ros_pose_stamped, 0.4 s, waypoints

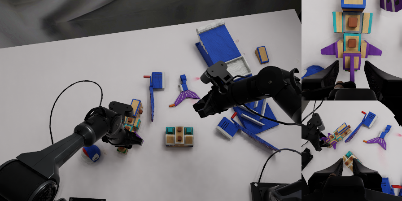R 260 -99 207, 17 61 -77, 58 -69 -42, 20. L 221 159 57, 1 -1 -100, -37 -93 0, 53. Camera -4 -1 843, 42 6 -91, -8 -99 -10
right_pose: {position: {x: 0.2600, y: -0.0994, z: 0.2067}, orientation: {x: -0.903, y: -0.265, z: -0.181, w: 0.287}}
right_gripper: {position: 0.0198}
left_pose: {position: {x: 0.2208, y: 0.1589, z: 0.0571}, orientation: {x: 0.982, y: -0.188, z: 0.005, w: 0.002}}
left_gripper: {position: 0.0529}

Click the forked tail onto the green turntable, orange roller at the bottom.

right_pose: {position: {x: 0.2602, y: -0.0993, z: 0.2070}, orientation: {x: -0.902, y: -0.265, z: -0.182, w: 0.288}}
left_pose: {position: {x: 0.2200, y: 0.1594, z: 0.0432}, orientation: {x: 0.982, y: -0.189, z: -0.003, w: -0.001}}
left_gripper: {position: 0.0540}
